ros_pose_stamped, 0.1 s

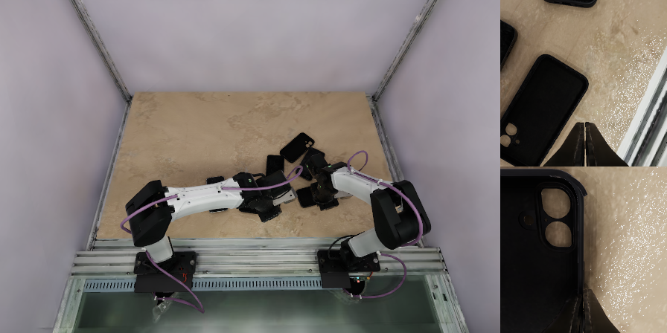R 210 -244 17, 5 -12 -99, -97 -25 -1, 1. L 154 -48 106, 15 -33 -93, -92 -40 0, 0. Camera -172 34 970, 49 -1 -87, -1 -100 1
right_pose: {position: {x: 0.2096, y: -0.2435, z: 0.0172}, orientation: {x: 0.789, y: -0.611, z: 0.055, w: 0.034}}
right_gripper: {position: 0.0005}
left_pose: {position: {x: 0.1543, y: -0.0478, z: 0.1063}, orientation: {x: 0.823, y: -0.538, z: 0.155, w: 0.100}}
left_gripper: {position: 0.0000}

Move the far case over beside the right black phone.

right_pose: {position: {x: 0.2036, y: -0.2468, z: 0.0163}, orientation: {x: 0.790, y: -0.609, z: 0.051, w: 0.050}}
right_gripper: {position: 0.0303}
